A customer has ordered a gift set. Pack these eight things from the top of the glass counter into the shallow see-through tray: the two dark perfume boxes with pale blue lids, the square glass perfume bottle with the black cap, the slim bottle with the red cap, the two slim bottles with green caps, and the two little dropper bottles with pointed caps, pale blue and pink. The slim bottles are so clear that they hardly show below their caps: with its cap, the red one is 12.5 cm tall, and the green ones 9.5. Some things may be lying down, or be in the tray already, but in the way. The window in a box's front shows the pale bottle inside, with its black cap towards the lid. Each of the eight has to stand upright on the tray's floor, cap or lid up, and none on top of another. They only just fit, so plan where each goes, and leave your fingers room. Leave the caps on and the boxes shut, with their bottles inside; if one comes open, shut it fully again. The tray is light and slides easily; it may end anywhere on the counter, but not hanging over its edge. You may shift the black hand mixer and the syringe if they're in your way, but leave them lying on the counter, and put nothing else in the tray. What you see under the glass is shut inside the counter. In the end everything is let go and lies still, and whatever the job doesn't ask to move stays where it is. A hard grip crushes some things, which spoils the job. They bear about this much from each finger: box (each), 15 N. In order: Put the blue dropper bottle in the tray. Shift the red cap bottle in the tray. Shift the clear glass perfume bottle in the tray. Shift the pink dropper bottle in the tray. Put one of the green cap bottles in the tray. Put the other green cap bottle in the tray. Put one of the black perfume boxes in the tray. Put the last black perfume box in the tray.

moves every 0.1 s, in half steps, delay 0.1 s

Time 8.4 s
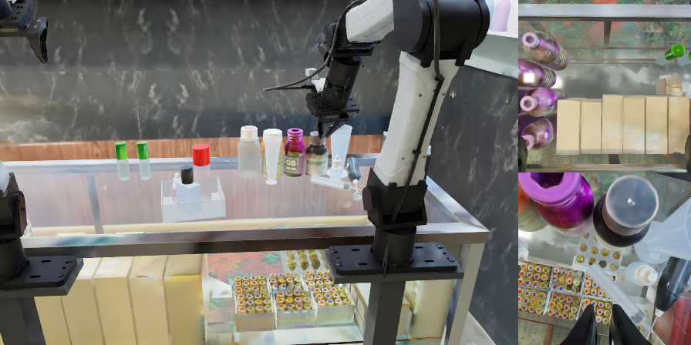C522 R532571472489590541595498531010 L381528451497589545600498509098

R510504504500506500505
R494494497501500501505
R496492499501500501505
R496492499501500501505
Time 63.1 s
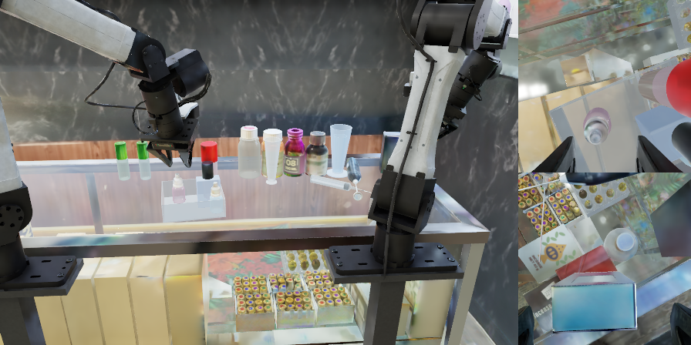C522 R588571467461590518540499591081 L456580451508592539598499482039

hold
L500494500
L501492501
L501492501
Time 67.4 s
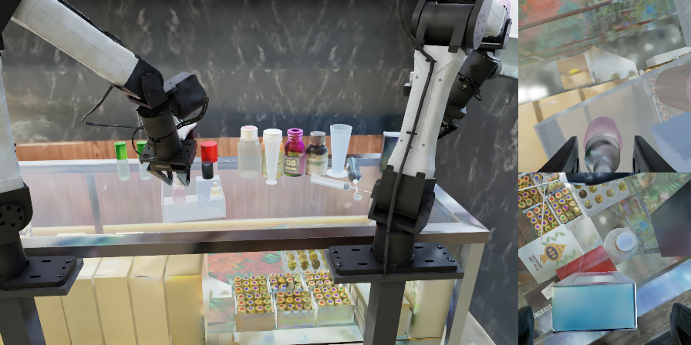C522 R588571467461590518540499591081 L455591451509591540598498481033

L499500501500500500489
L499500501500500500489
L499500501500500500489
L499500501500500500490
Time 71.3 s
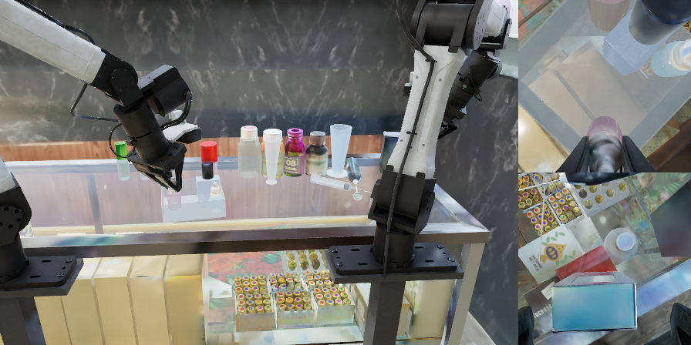C522 R588571467461590518540499591081 L456587435524591533583498445020

L496512496
L493512493499498501500
L490512490
L492512491
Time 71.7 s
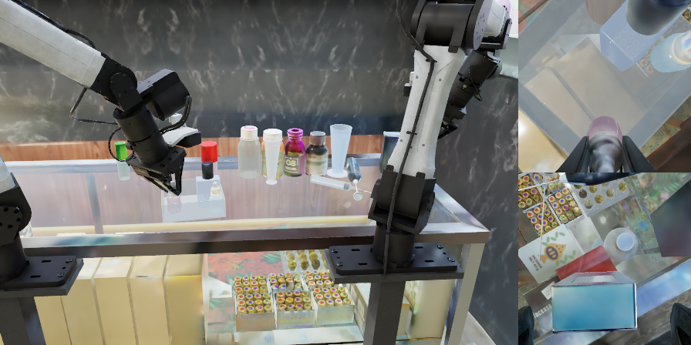C522 R588571467461590518540499591081 L456588434524591533583499444020

L494510494499496501500
L496508499
L497506500
L497506500
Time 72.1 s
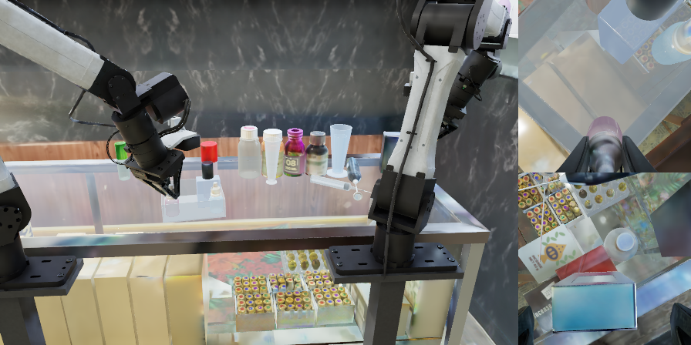C522 R588571467461590518540499591081 L455589433523592532583499444020

L496506501
L494506500
L494506500
L494506500
L497504500
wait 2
L499506501
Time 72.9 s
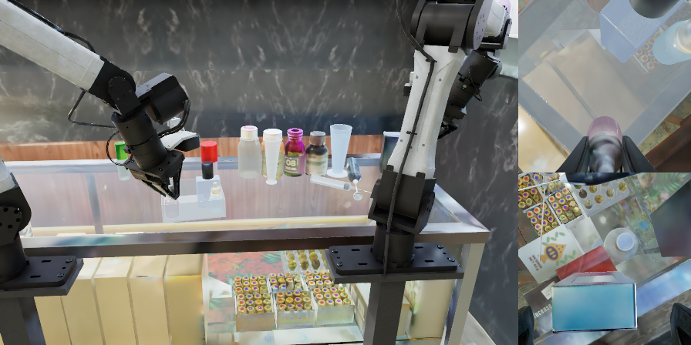C522 R588571467461590518540499591081 L455590433523592532583498445020

L499510501
L499510501500500503514
L499508501500500503509
L499506501
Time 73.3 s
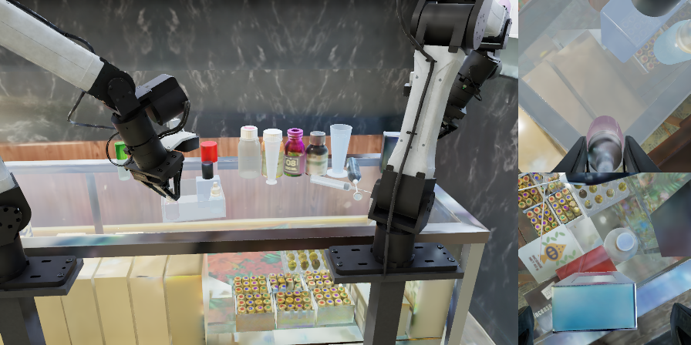C522 R588571467461590518540499591081 L455590433523592532584498445028

L499506501
L497508500
L497506500
L497506500
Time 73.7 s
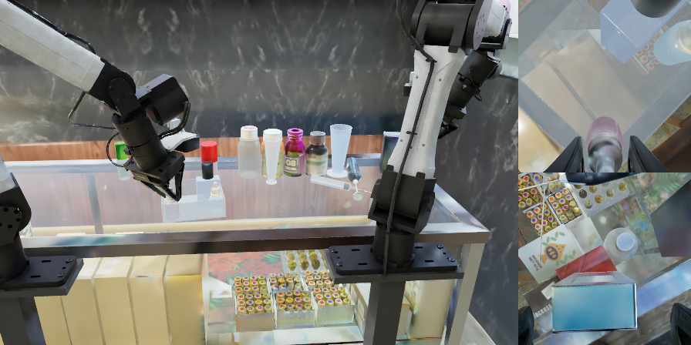C522 R588571467461590518540499591081 L455590433523592532584498445029

L499484501
L499464501
L499438501
L499414501
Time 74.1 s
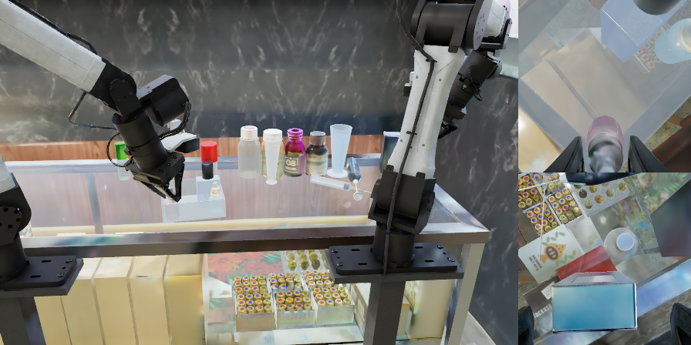C522 R588571467461590518540499591081 L455590433523592532584498445029

L484392510
L467382515500502503500
L445402529496506507500
L429428539491510508500
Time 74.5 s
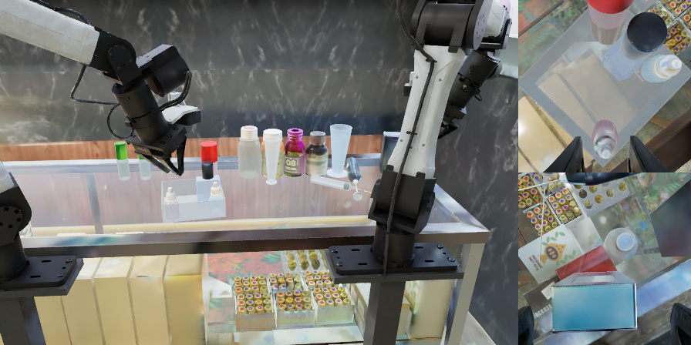C522 R588571467461590518540499591081 L456576438524591535584498446029

L423452536487514510500
L429464534486520508508
L439468535487522507507
L442476538486524506500
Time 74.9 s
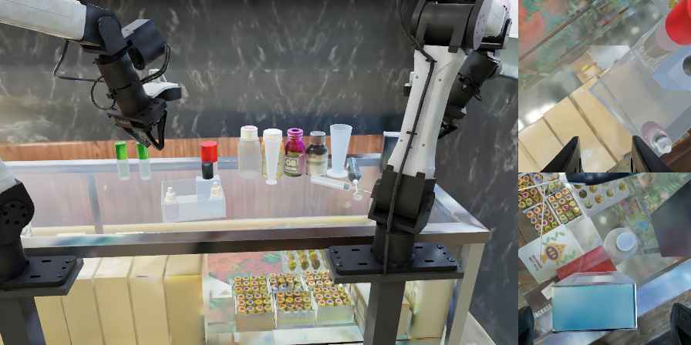C522 R588571467461590518540499591081 L444568448520592534586500448034

L462484518487522504500
L463480520489522503510
L460474525490522501510
L453468541489520500506
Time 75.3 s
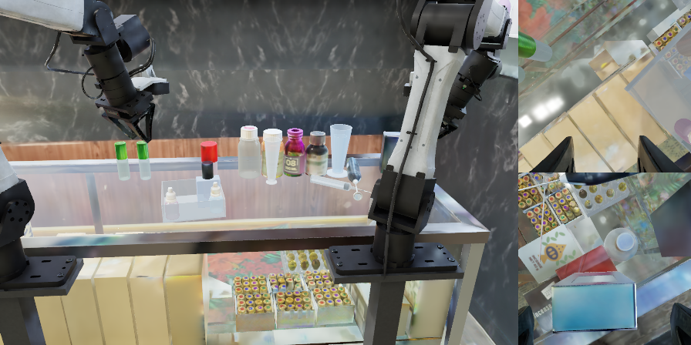C522 R588571467461590518540499591081 L436567455518594530583501445043

L460474528492518500500
L465478524489520500500
L463480525487520501500
L453476541487518501500
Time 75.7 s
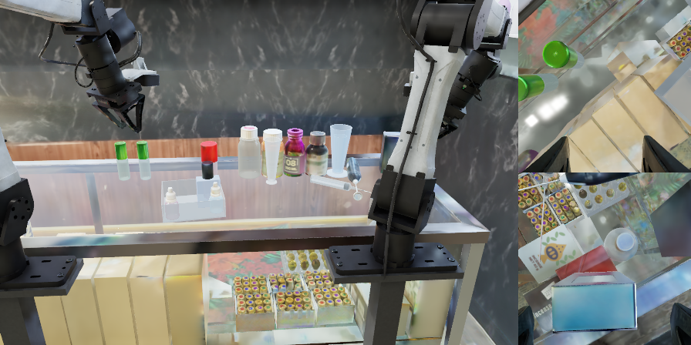C522 R588571467461590518540499591081 L428564464518595528582502442046

L462482527489516500500
L467494524489518500500
L470502527487518499500
L464506541489516497500
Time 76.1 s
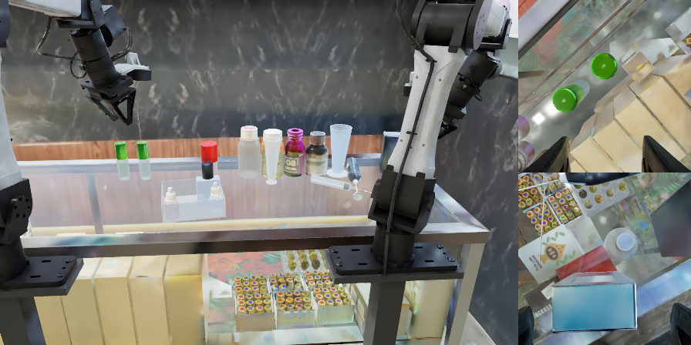C522 R588571467461590518540499591081 L421563473516595525580503440046

L469504531489514497500
L487514513490514496500
L504520499492512494500
L510524496493510493500
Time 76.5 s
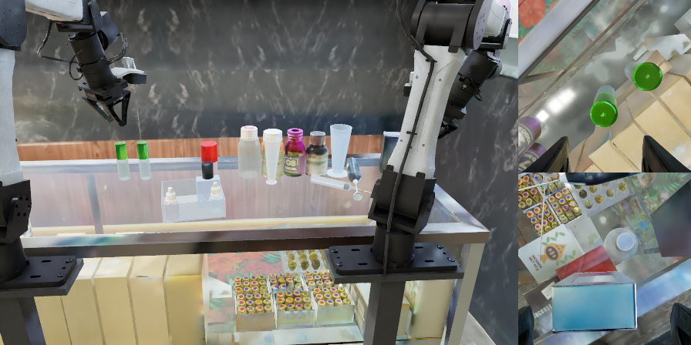C522 R588571467461590518540499591081 L416566481515596523578503438046

L508528497493508493500
L508530500493508493500
L507528501496508493500
L508524503496508493500
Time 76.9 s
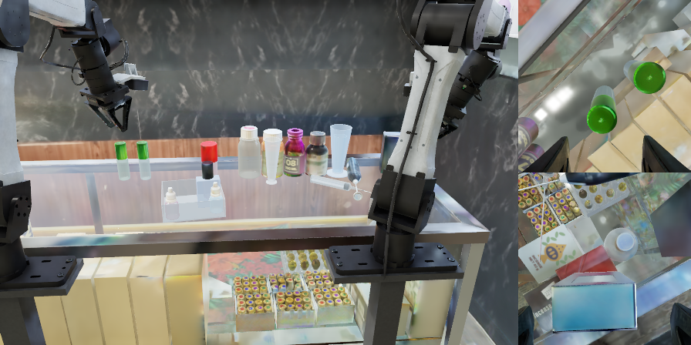C522 R588571467461590518540499591081 L416570481515597520578501437046

L507522501499506493500
L508522503499506493500
L507522501496506493500
L507514501496506493500
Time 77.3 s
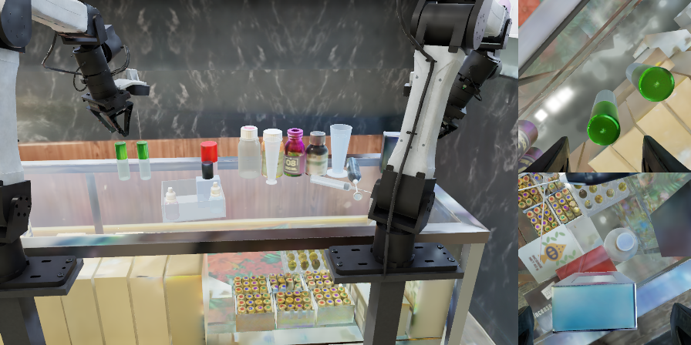C522 R588571467461590518540499591081 L416573482515597520577502437046

L507510499496506493500
L506504497499506493500
L507500496499506493500
L507500496499506493500
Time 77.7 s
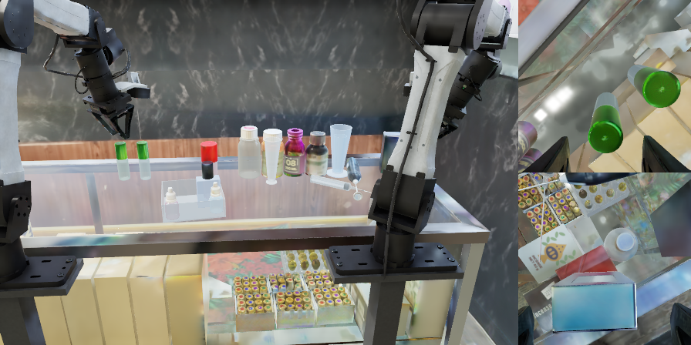C522 R588571467461590518540499591081 L416574482515597520577501437046

L506500494496506493500
L504502493497506494500
L503502494497504494500
L501502493
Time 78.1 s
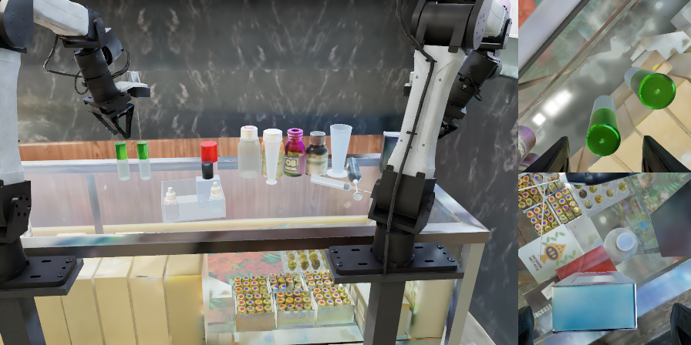C522 R588571467461590518540499591081 L417574482518596520576500435046

L500502494
L500502494
L500504494
L499504496
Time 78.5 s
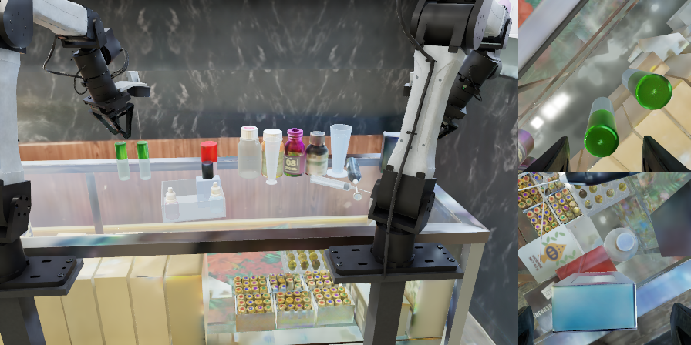C522 R588571467461590518540499591081 L417574482519596520575498434046

L499502496
L499502496
hold
L494506497499498501500
L489508497499498504500
L490514499
L492518503
L493524504
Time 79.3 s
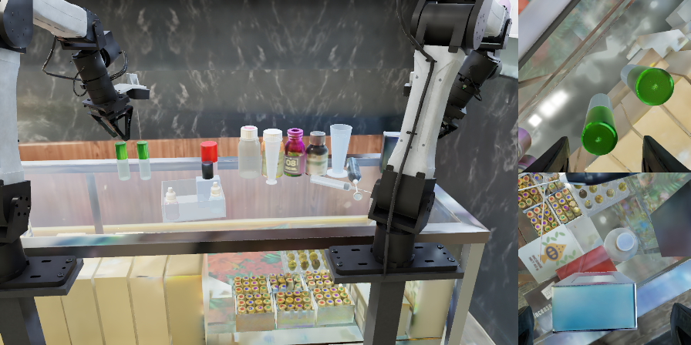C522 R588571467461590518540499591081 L416576481519597518576497435046

L494528508
L494518514506498503500
L496516518508498503500
L496512521510498501500
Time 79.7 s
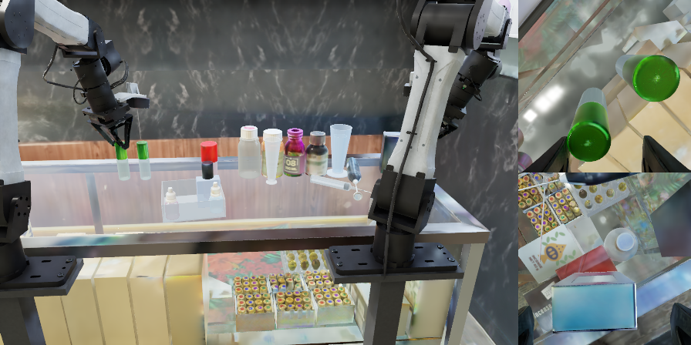C522 R588571467461590518540499591081 L416580479519597515576495435046

L494512520510498501500
L494512520508498503500
L497514520508498503500
L497512520508500503500
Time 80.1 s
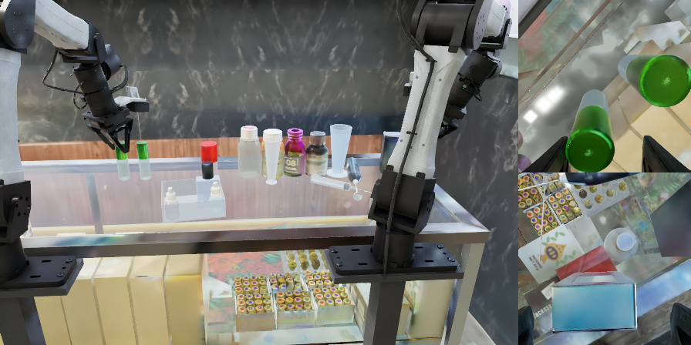C522 R588571467461590518540499591081 L416583479519597515576496435046

L497508517507500501500
L497504517507500501500
L496502516507500501500
L497500514507500501500
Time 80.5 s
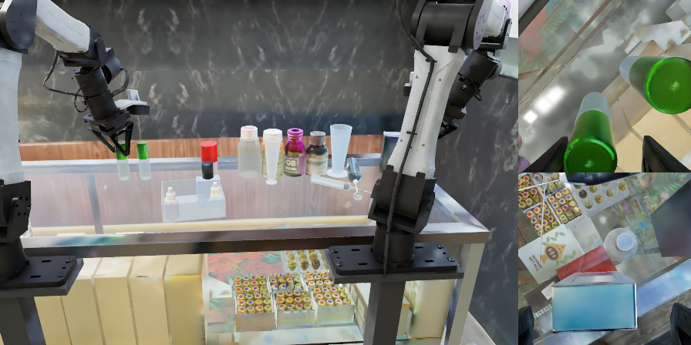C522 R588571467461590518540499591081 L416584479519597515576496435046

L497500514507500501500
L499498516507500501500
L499498516507500501500
L497498514506500503500
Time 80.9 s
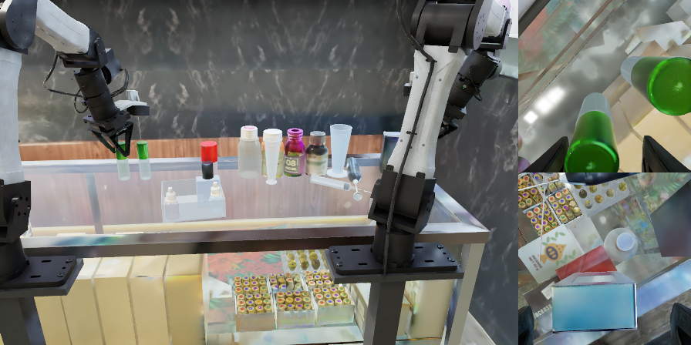C522 R588571467461590518540499591081 L416584480519597516576496435046

L499498510
L497500506
L496498504
L497498503
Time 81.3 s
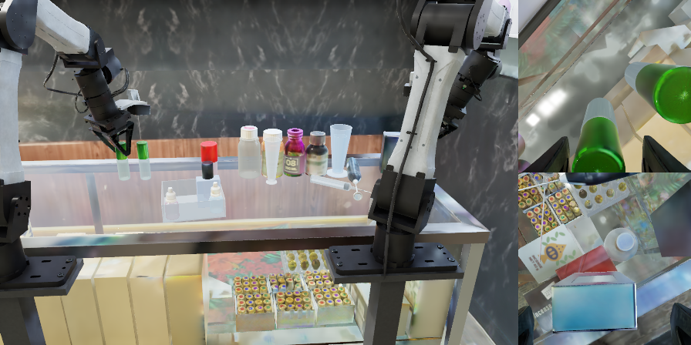C522 R588571467461590518540499591081 L416584481519597518576497435046

hold
hold
hold
hold
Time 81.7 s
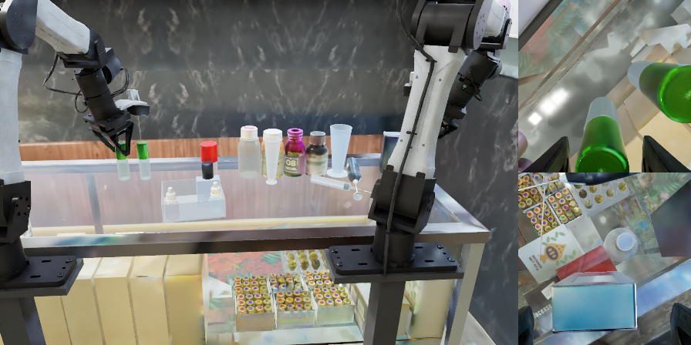C522 R588571467461590518540499591081 L415585481518597518576498435046

hold
hold
L501498501500500500495
L501498501500500500495
L501498501501500499489
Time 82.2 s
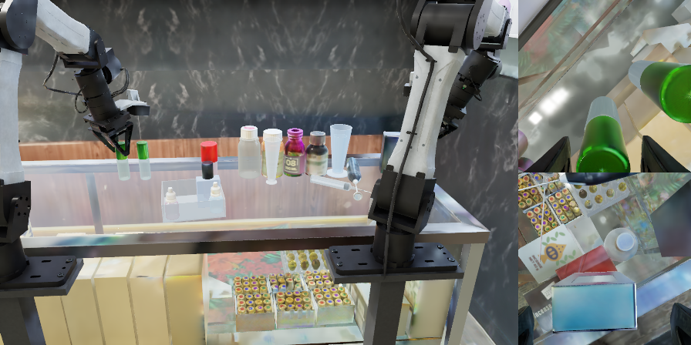C522 R588571467461590518540499591081 L415585481517597518576498435043

L501496501501500499489
L501496501501500499489
L501496501501500499489
L501496501501500499489
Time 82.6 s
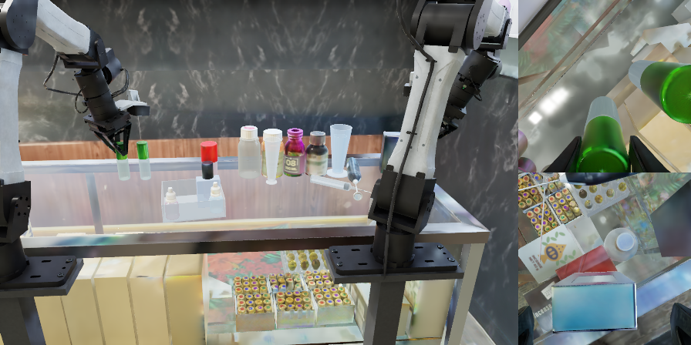C522 R588571467461590518540499591081 L415585481517597518576498435027

L501496501501500499489
L501496501501500499489
L501496501501500499495
L501496501501500499495
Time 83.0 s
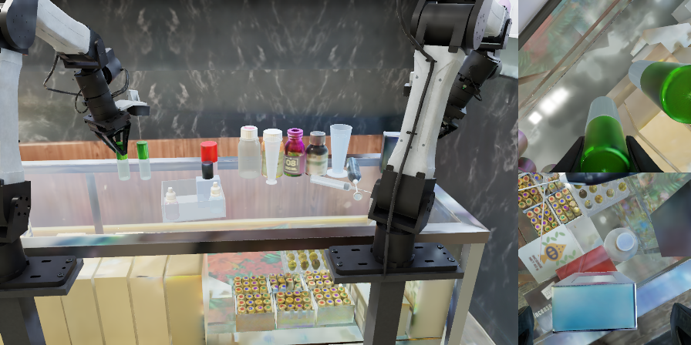C522 R588571467461590518540499591081 L415585481517597518576498435025

L501472501501500499495
L503448500501500499505
L504406484500500500500
L509378460497500503500
